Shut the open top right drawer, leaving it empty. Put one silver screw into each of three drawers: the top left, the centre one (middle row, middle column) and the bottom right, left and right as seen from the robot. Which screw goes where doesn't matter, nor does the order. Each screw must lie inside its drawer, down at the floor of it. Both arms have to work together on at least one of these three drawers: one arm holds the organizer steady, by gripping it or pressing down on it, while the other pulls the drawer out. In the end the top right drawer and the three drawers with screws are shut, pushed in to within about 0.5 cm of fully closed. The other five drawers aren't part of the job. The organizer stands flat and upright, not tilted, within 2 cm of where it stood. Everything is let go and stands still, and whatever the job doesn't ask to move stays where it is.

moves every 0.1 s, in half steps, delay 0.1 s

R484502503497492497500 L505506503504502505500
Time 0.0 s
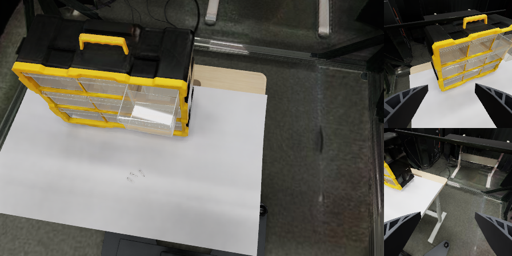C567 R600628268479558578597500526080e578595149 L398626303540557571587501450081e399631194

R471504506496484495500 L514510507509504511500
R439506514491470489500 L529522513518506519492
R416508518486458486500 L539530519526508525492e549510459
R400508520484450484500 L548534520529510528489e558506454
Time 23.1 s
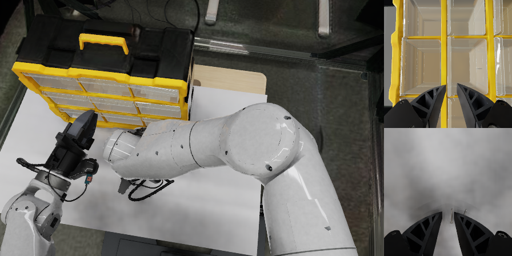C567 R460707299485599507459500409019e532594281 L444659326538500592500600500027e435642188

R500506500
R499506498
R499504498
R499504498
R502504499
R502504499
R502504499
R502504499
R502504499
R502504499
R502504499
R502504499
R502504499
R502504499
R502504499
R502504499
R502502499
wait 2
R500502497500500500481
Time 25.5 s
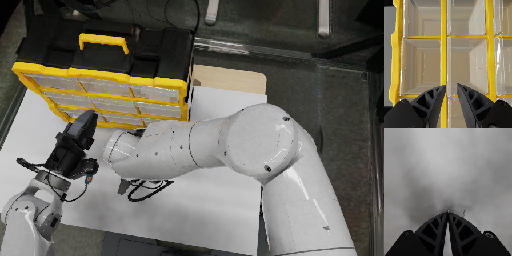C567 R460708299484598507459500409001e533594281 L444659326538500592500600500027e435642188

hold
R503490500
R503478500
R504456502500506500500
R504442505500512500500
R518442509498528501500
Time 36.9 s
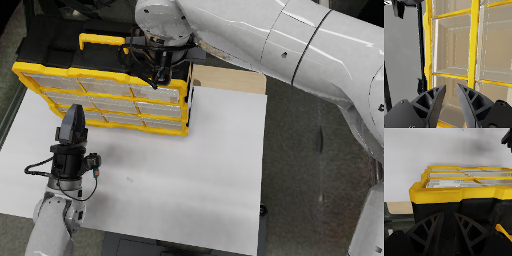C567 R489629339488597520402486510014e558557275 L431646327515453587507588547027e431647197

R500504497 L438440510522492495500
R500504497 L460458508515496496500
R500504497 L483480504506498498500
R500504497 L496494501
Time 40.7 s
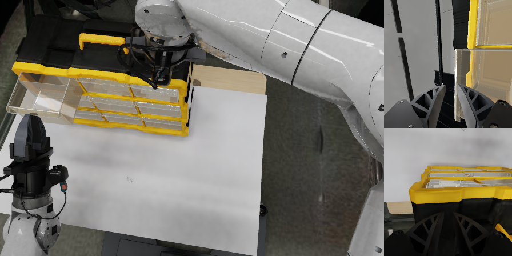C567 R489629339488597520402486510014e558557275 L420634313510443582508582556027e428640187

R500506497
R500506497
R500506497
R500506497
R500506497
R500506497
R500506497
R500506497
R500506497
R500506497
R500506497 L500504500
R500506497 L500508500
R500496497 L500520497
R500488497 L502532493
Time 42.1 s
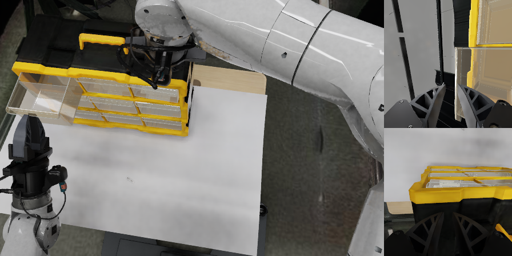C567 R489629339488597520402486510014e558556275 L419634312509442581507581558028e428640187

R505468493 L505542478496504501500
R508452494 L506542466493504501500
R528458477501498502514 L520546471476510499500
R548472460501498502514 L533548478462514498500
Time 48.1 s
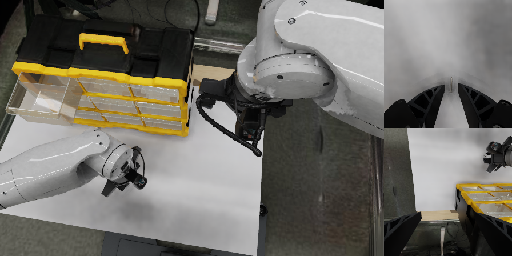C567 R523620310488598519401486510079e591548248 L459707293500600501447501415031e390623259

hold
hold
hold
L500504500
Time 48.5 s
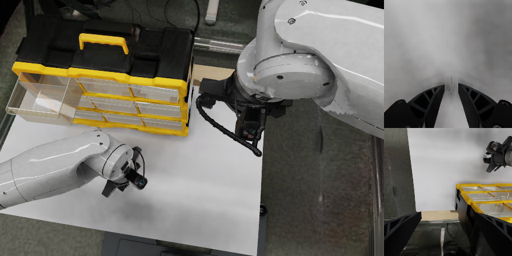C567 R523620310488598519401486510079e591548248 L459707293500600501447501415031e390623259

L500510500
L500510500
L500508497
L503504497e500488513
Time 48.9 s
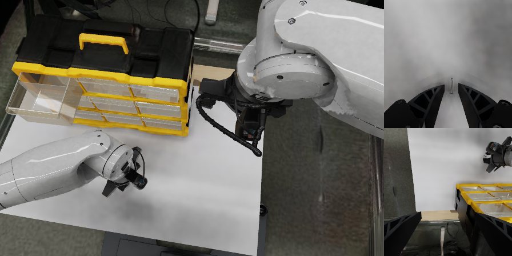C567 R523620310488598519401486510079e591548248 L459708294500600501447501415031e390622260

L502506499e500486516
L499506498
L497504497
L497504497
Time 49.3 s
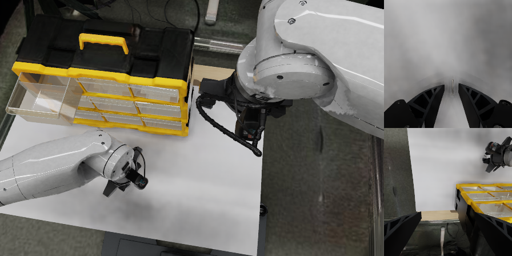C567 R523620310488598519401486510079e591548248 L459708294500600501447501415032e390621261

L497506497
L497506497
L497504497
L497506497
L497506497
L497504497
L497506497
L497506497
L497504497
L497504497
L497504497
L499502496
L499500496
L498500494
L499500496498498501468
L499500498500498500468e499490508
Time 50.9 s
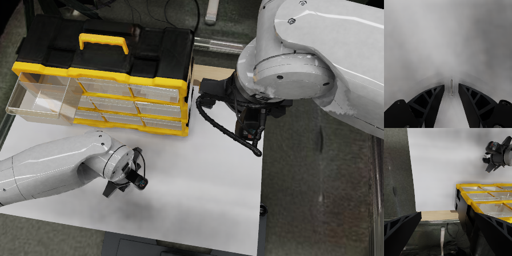C567 R523620310488598519401486510079e591548248 L459708293500600501447501415010e390621262

L502500499500500500481e499490508
hold
hold
hold
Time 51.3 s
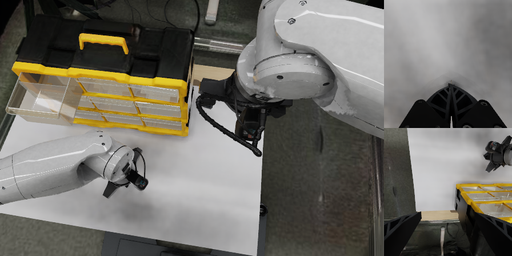C567 R523620310488598519401486510079e591548248 L459708293500600501447501415001e389620262

L500488500
L498478501
L498450504499498498499
L498428504495494497499
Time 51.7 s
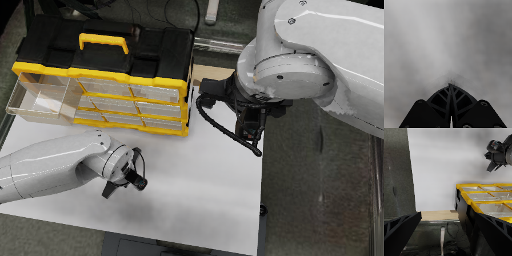C567 R523620310488598519401486510079e591548248 L459704292500600499448499415001e388618263

L499404508492486494499
L496392508485478492499
L495384512484474490499e476440512
L493384514484474490499e478438511
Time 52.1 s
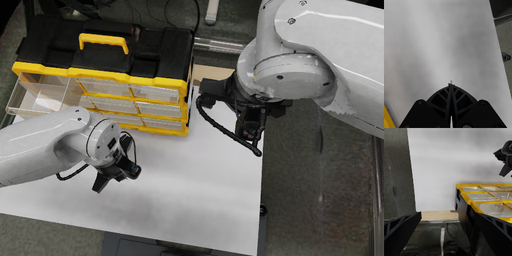C567 R523620310488598519401486510079e591548248 L459683291507599487460491409001e385610264

L490382513482474491499
L493380514481472490499
L489384522485470492499
L485388526488468495499
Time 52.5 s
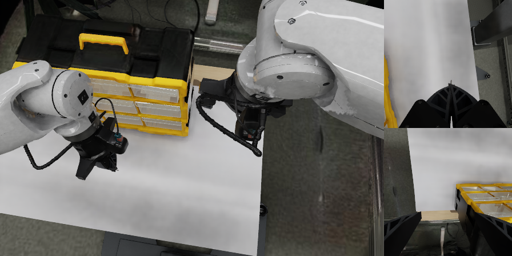C567 R523620310488598519401486510079e591548248 L457658291519594472480476405001e380594264

L475400539496460498499
L467410551503454503499
L463420556504450507499
L457424561505448509499
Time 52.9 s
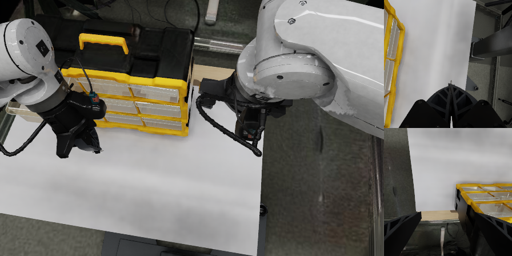C567 R523620310488598519401486510079e591548248 L452643298524594476509473404001e378579262

L471446547508466506499
L462436555509454508499e513354463
L448422566510440512499e532318448
L434428568514428514499e542318431
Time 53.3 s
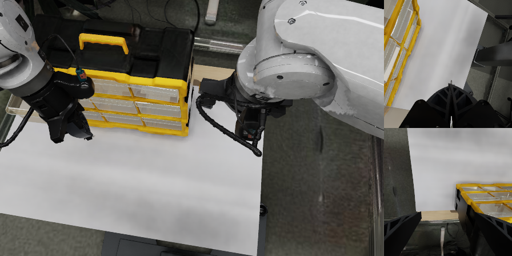C567 R523620310488598519401486510079e591548248 L450636303526595481529473408001e380559258

L418438568517420517499e545334416
L408454558518416516499e539368413
L413470546518424516499e531408422
L429484527514436514499e524442441
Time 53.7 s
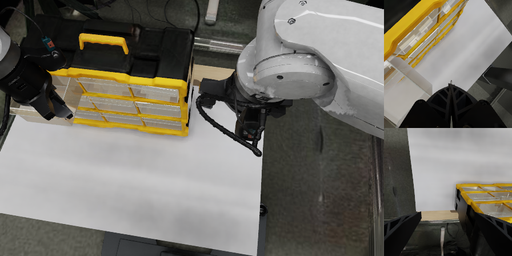C567 R523620310488598519401486510079e591548248 L438631312523597500569484429001e386541249

L444492518509446511499
L450496515508448509499
L450498515509448511499e575424477
L449498514509450511499e588424484
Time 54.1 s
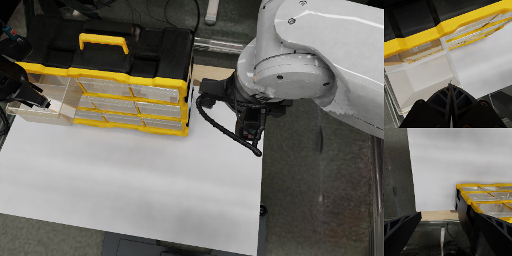C567 R523620310488598519401486510079e591548248 L429630317515598514592492461001e393530242

L444500510507452515499
L460502508505464509499
L474502503502476506499
L487500500500488503499e525486502
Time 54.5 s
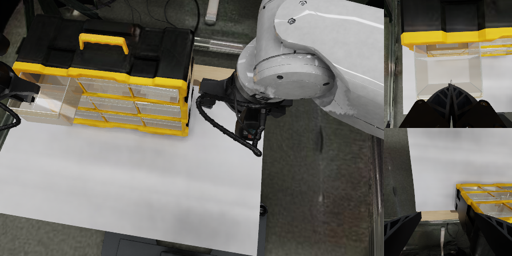C567 R523620310488598519401486510079e591548248 L420630319504598521599499487001e405521241

L495500497e516492500
L496500498
hold
hold
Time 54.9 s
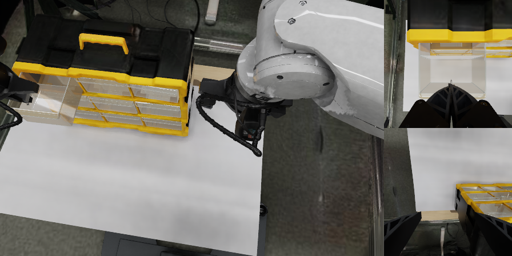C567 R523620310488598519401486510079e591548248 L420630319503598520599499488001e407520242

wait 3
L501510504
L500522510
L502546512501502502499
L503566516
L505576509
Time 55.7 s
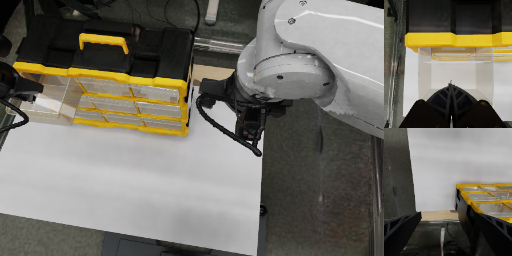C567 R523620310488598519401486510079e591548248 L420638322502597523599501487001e406522247

L504576507
L505562506
L504548502
L503530503
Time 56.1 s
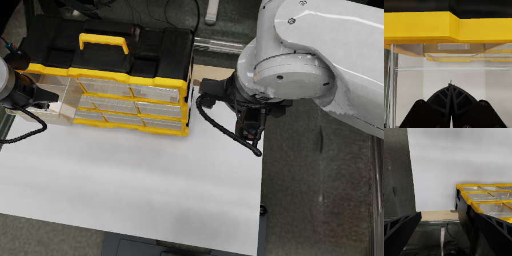C567 R523620310488598519401486510079e591548248 L420650324502598522599500487001e405527256

L501518502
L501508502499500498522
L502502499499500498522
L502500499500500500516
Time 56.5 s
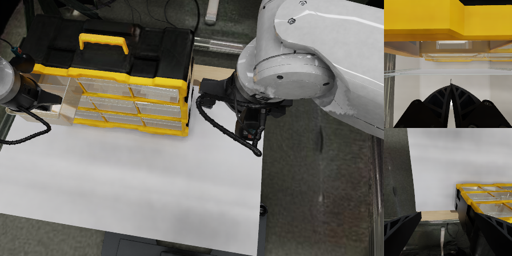C567 R523620310488598519401486510079e591548248 L420652324503598521599500487020e404528259

hold
hold
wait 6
L500488497
L501474494
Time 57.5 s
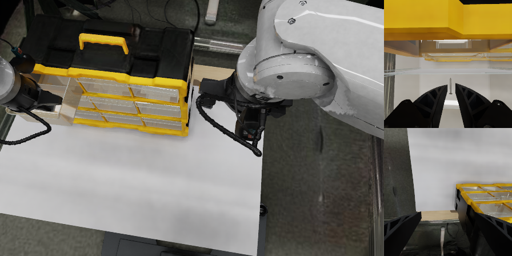C567 R523620310488598519401486510079e591548248 L421651324503598521599500487022e405527257

L498444491
L497422487
L496414485
L496416480507500499500
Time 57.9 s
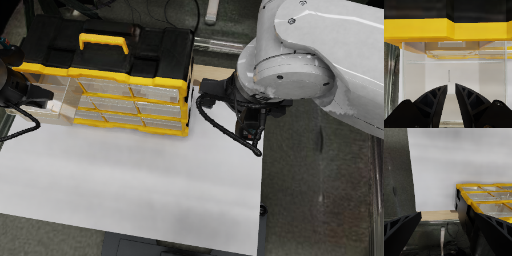C567 R523620310488598519401486510079e591548248 L420638321503598520599500487022e405523247

L493444464514500499500
L491470448522500498500
L492506447517500499500
L494528461514498499500
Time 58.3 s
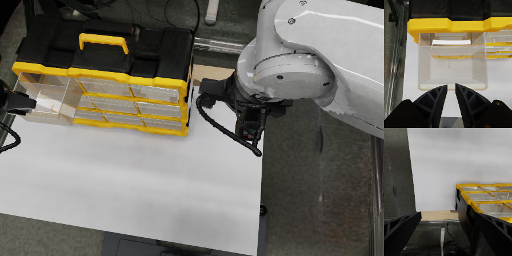C567 R523620310488598519401486510079e591548248 L419633311504594533599500487022e403521233

L498540488506500498500
L503540513
L504526543e501506567
L509514560e510504572
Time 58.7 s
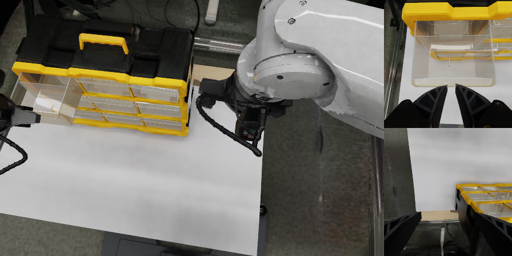C567 R523620310488598519401486510079e591548248 L420639316505594535599499487022e401523237

L507506572
L507504572
L506504567
L507504565
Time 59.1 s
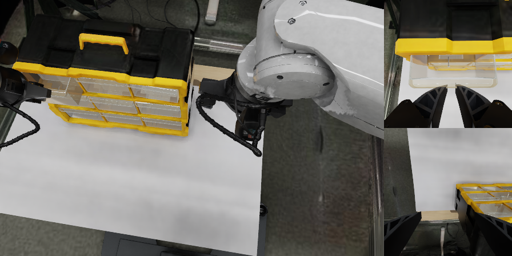C567 R523620310488598519401486510079e591548248 L422639329505594534599500487022e403524247

L504504549
L501504533
L501504517
L502502512
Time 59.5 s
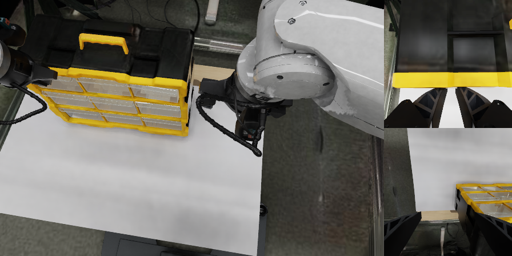C567 R523620310488598519401486510079e591548248 L422639336505594534599500487022e404526253

L499496493500500500508
L496492480500500500508
L491484455500500500526
L489476436500500500522
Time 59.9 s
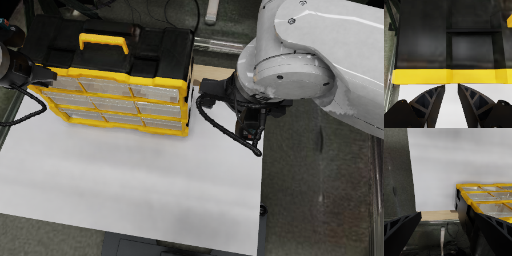C567 R523620310488598519401486510079e591548248 L422638332505594534599499487038e403525249

L488470429501500502533
L489468431501500502523
L492476450501500502520
L493482470503500500510
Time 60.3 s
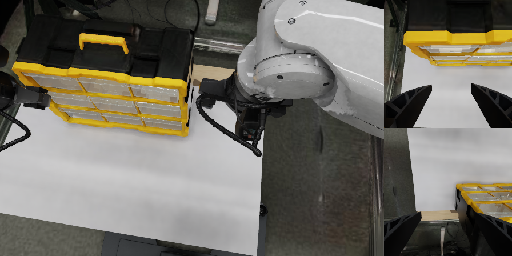C567 R523620310488598519401486510079e591548248 L420633318505594534599500487074e403522237

L496490485500500500505
L496496495
hold
hold
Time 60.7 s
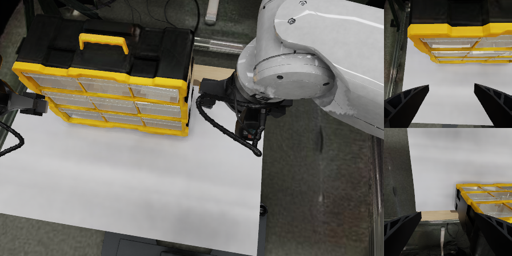C567 R523620310488598519401486510079e591548248 L420632316505594534599500487078e403521233

hold
hold
hold
hold
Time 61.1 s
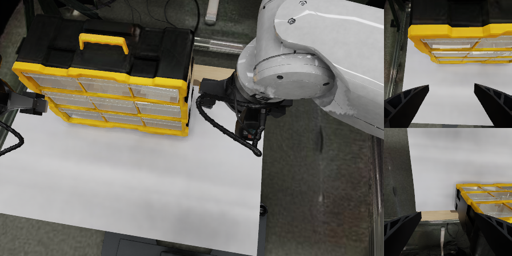C567 R523620310488598519401486510079e591548248 L420632316505594534599500487078e403521232

hold
hold
hold
hold
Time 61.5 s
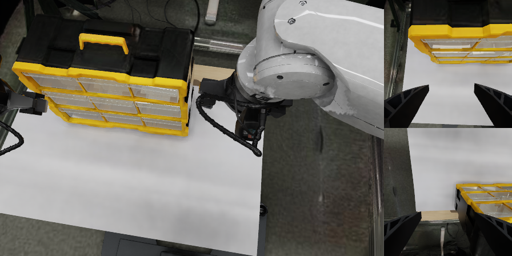C567 R523620310488598519401486510079e591548248 L420632316505594534599500487078e403521232

hold
hold
hold
hold
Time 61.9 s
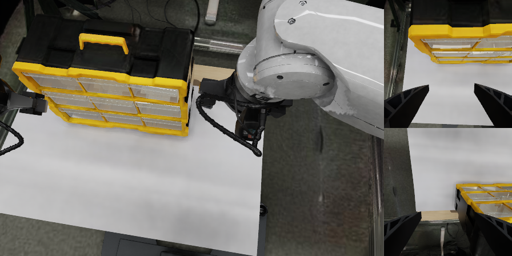C567 R523620310488598519401486510079e591548248 L420632316505594534599500487078e403521233

done
